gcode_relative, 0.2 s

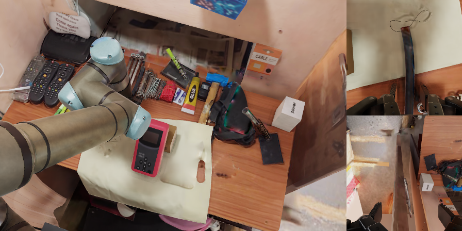R 371 -355 434, 49 2 -87, -3 100 1, 87. L 493 307 20, 0 0 -100, 4 100 0, 40. Camera 131 18 909, 39 13 -91, 31 -95 0

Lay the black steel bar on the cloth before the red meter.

T2 G91 G1 X-0.1 Y-0.1 Z-2.3 A0.0 B0.0 C0.0 S40.0
